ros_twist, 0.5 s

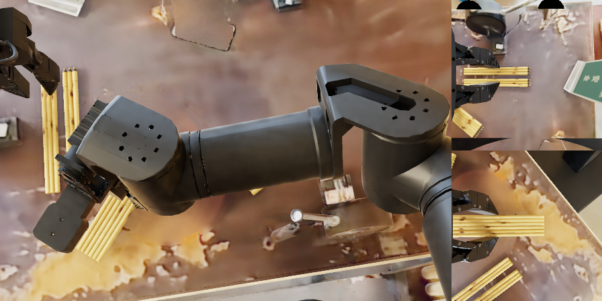R 363 100 32, 0 0 -100, 63 77 0, 47. L 538 208 110, 0 0 -100, -3 -100 0, 31. Camera 146 -34 857, 30 -4 -95, -17 -99 -1

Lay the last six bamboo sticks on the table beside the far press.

right_twist: {linear: {x: 0.003, y: -0.004, z: -0.003}, angular: {x: 0.00, y: 0.00, z: -0.01}}
right_gripper: {position: 0.041}
left_twist: {linear: {x: 0.000, y: 0.000, z: 0.000}, angular: {x: 0.00, y: 0.00, z: 0.00}}
left_gripper: {position: 0.031}
